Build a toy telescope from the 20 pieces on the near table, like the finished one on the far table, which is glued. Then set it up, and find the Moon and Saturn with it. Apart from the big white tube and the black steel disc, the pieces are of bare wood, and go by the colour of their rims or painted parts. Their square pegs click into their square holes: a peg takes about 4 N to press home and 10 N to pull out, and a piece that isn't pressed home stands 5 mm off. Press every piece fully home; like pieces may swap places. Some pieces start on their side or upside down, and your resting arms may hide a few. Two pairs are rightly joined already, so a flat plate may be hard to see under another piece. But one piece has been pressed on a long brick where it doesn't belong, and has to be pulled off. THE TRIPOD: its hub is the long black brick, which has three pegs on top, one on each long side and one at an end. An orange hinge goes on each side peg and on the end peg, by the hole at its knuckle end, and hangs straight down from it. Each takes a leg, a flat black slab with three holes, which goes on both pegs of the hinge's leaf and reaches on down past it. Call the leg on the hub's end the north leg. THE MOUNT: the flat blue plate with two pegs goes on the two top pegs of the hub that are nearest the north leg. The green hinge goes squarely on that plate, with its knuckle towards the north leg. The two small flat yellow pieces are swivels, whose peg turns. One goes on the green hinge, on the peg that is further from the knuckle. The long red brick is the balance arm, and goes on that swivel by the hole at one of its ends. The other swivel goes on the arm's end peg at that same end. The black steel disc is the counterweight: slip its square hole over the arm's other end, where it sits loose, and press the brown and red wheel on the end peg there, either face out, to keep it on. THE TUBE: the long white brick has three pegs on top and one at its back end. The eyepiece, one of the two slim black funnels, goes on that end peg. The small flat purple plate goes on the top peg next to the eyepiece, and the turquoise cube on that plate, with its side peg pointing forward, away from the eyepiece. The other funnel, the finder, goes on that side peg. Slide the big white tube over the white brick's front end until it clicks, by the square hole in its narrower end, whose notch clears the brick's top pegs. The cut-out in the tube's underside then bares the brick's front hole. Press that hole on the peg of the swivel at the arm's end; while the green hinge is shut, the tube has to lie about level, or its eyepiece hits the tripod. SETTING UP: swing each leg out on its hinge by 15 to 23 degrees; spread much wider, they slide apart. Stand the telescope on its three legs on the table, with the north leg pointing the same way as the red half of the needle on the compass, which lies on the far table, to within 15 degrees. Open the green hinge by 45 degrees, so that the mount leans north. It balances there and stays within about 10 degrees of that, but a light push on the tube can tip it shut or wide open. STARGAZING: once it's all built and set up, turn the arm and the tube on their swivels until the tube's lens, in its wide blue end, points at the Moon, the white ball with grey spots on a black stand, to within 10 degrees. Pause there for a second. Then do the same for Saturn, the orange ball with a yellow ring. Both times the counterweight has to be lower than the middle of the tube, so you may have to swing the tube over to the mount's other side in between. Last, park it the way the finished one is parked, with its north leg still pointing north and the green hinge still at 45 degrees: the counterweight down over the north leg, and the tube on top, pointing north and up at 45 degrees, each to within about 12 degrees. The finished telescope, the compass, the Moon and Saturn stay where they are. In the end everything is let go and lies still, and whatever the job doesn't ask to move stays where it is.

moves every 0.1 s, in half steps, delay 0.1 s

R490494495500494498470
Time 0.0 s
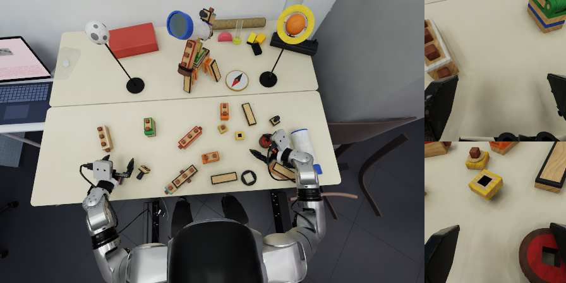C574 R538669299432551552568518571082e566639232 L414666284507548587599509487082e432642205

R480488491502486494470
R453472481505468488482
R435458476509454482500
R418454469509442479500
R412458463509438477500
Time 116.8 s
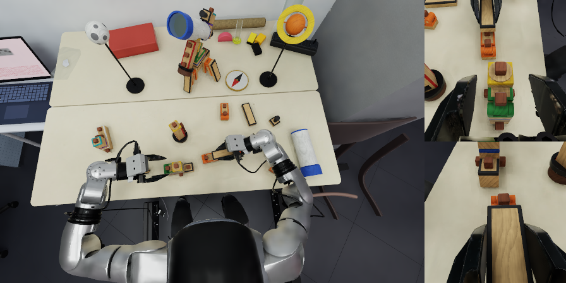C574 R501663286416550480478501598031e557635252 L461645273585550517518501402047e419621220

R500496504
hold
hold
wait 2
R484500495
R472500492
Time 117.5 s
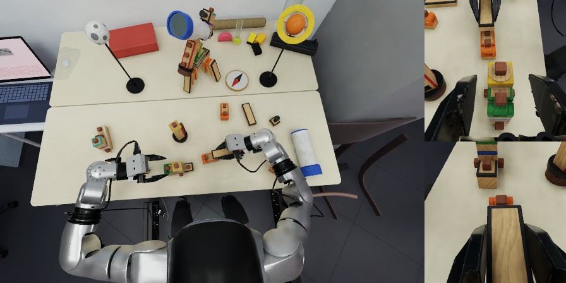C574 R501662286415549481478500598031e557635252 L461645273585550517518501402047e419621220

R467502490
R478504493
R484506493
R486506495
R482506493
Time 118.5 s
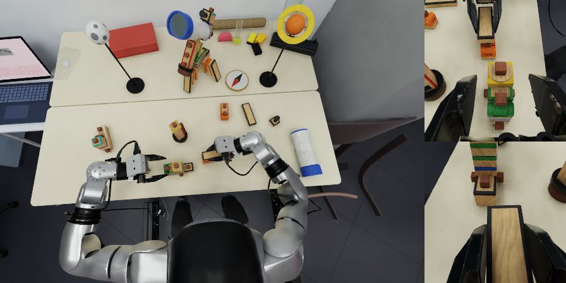C574 R492662285415549481479500598031e554636253 L461645273585550517518501402047e419621220

R496504494
R498502496
R498502496
R498504496
hold
hold
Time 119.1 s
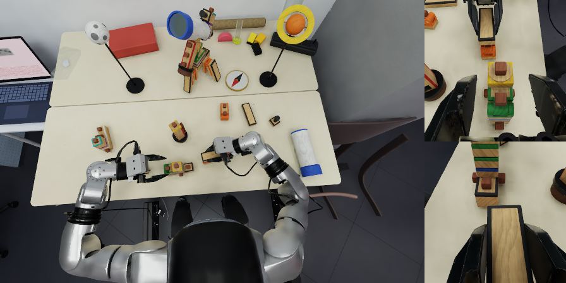C574 R492662284415550481478500598031e554635254 L461645273585550517518501402047e419621220

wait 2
R502502500
R502504500
R498506498
R496508498
R502510498
R512510499
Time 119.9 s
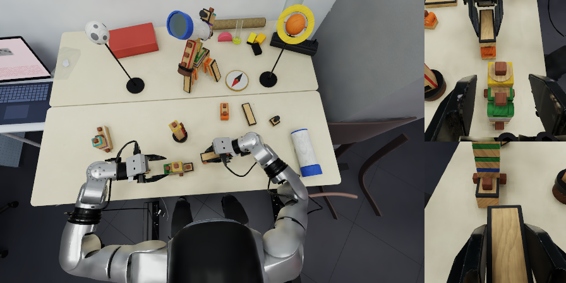C574 R491663283415549480478500597031e554635253 L461645273585550517518501402047e419621220

R508508504
R500506508
R500508506
R502506500
R504502498
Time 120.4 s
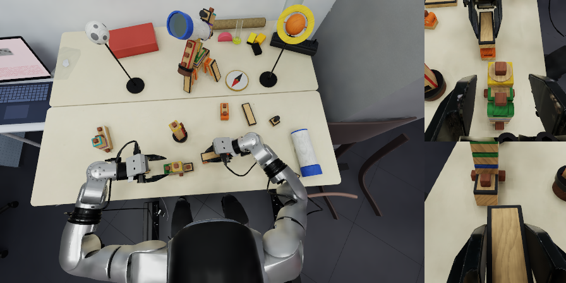C574 R491664284415549481478501598031e554636253 L461645273585550517518501402047e419621220

R504502498
R504504498
R504504500
R504504500
hold
hold
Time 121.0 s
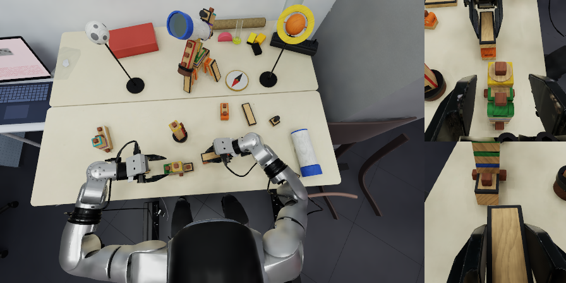C574 R492664284415549481478500598031e554636253 L461645273585550517518501402047e419621220

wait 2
R504516498498500498490
R508528494494500494490
R508532492494500494490
R511536491493502490490
R508532492492502492490
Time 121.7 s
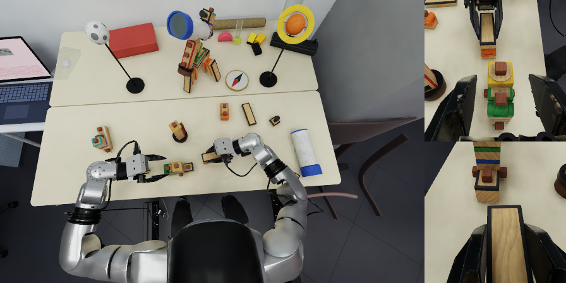C574 R492666284415549480477499597031e554636253 L461645273585550517518501402047e419621220

R508528492492502492490
R500508496496500498490
R494494500500500502490
R496496500
R496498500
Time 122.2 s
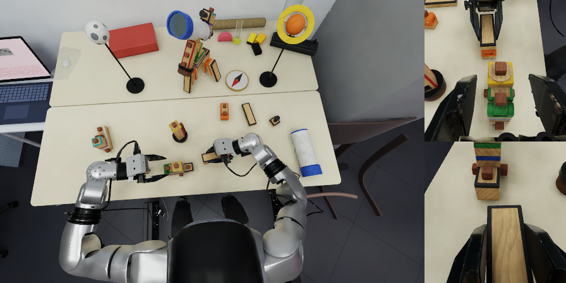C574 R492666284415550480477500597032e553636253 L461645273585550517518501402047e419621220

hold
hold
R498500500500500500518
R498500500500500500518
R498498500500500500512
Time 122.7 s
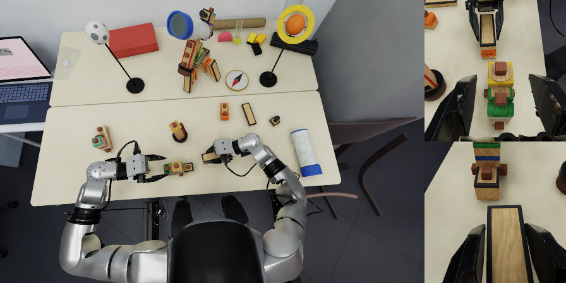C574 R492666284416550480477500597041e553636253 L461645273585550517518501402047e419621220

hold
hold
hold
hold
R510488505500504500500
R520478509500506502500
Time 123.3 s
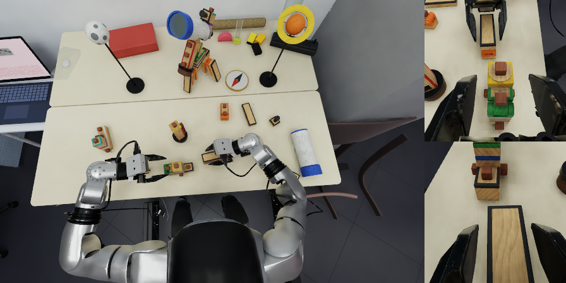C574 R492666284416550480478500597048e554636253 L461645273585550517518501402047e419621220

R539466526500526502500
R552460539500542502500
R561462550500558502500
R561464556500564504500
R563474558500568504500
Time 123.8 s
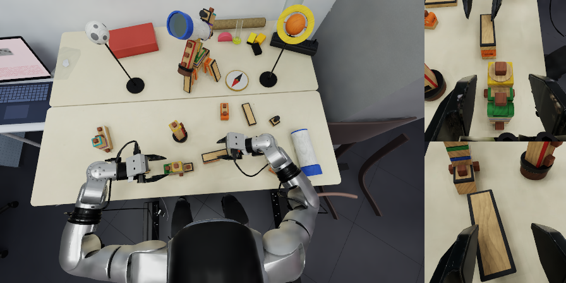C574 R502661291414550504504500600048e561634249 L461645273585550517518502402047e419621220

R565478560500570502500
R567486560500570502500
R569492560502570502500
R571502560502570500500
R571508558502570500500
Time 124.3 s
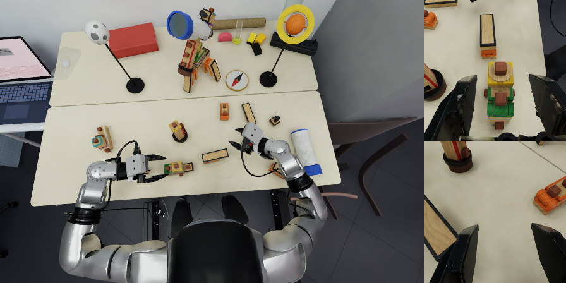C574 R516658303427550547554500584048e565635242 L461645273585550517518502402047e419621220

R571516556500568500500
R573524554500568500500
R569530548500562500500
R566534544498558500500
R554534537498546498500
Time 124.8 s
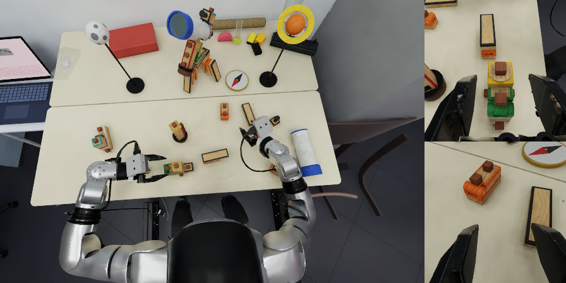C574 R529662315457548576587501549048e561641240 L461645273585550517518502402047e419621220

R546536535498538496500
R530526528500524496500
R519518521502514496500
R511508511502506496505
R504502504502502496505
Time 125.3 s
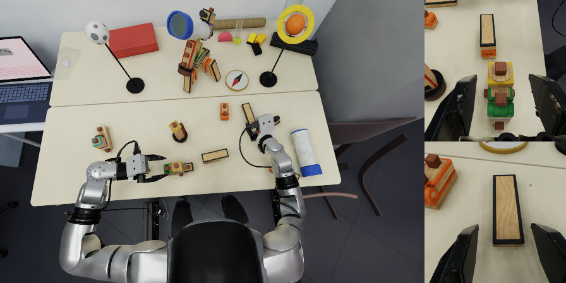C574 R536669321475550583596502528049e556644242 L461645273585550517518502402047e419621220

hold
hold
hold
hold
R495512512
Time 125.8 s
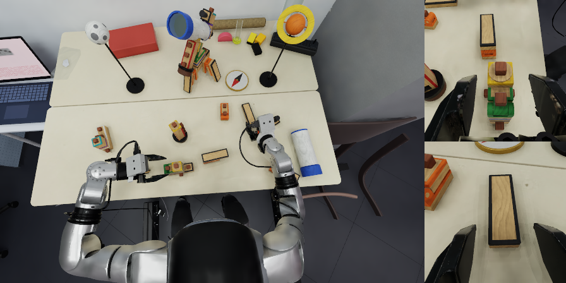C574 R536669321476550583596501528052e555644242 L461645273585550517518502402047e419621220

R493524524
R492530528
R495530522
R499520512
R500514506
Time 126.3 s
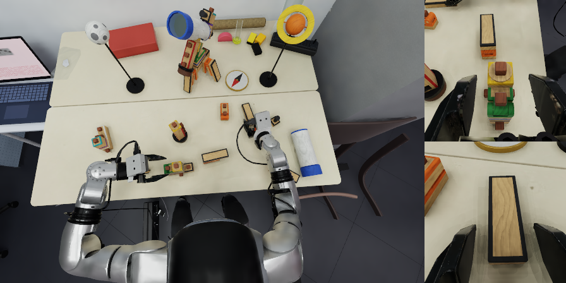C574 R535674326476549584596500527052e553644245 L461645273585550517518502402047e419621220

R498506504500500500488
R496502502500500500488
R498500502500500500493
hold
hold
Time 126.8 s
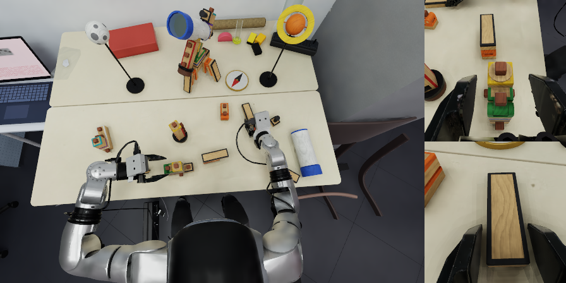C574 R535674326476549584596500527041e552644246 L461645273585550517518502402047e419621220

hold
R498500500500498500479
R498500500500498500479
R500500500500500500489
R500500500500500500490
R500500500500500500490
R500500500500500500490
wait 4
R498488502
R494476502
